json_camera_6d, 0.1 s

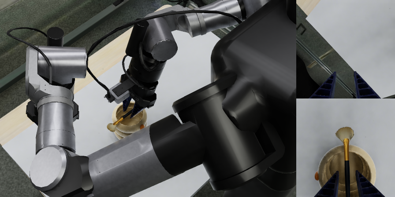R -57 40 1263, -33 73 60, -67 -63 39, 29. L -246 83 1122, -19 53 83, 98 5 20, 31. Camera 1203, 0 -53 -85
{"right": {"position": [-0.057, 0.040, 1.263], "rotation": [-0.662, 0.278, -0.696, -0.674, -0.627, 0.390], "gripper": 0.029}, "left": {"position": [-0.246, 0.083, 1.122], "rotation": [-0.060, -0.848, 0.526, 0.979, 0.051, 0.195], "gripper": 0.031}}

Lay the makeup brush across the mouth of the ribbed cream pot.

{"right": {"position": [-0.056, 0.036, 1.256], "rotation": [-0.662, 0.278, -0.696, -0.674, -0.627, 0.390], "gripper": 0.030}, "left": {"position": [-0.246, 0.083, 1.122], "rotation": [-0.062, -0.849, 0.525, 0.979, 0.050, 0.196], "gripper": 0.032}}
